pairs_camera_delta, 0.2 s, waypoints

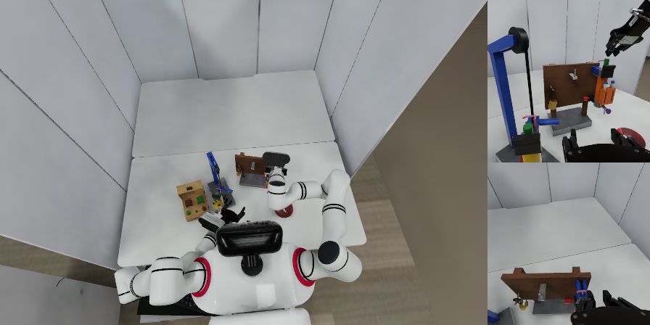R 140 22 1161, 11 -23 97, 99 12 -8, 19. L -33 197 1191, 46 -52 72, 88 39 -28, 59. Camera 1326, -2 -50 -87

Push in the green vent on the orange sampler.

R: position x=-6 y=+2 z=+3 rotation rx=+0.3 ry=-0.1 rz=-0.3 grip=-1 | L: position x=-21 y=+14 z=+3 rotation rx=-2.6 ry=-1.5 rz=-0.2 grip=+1
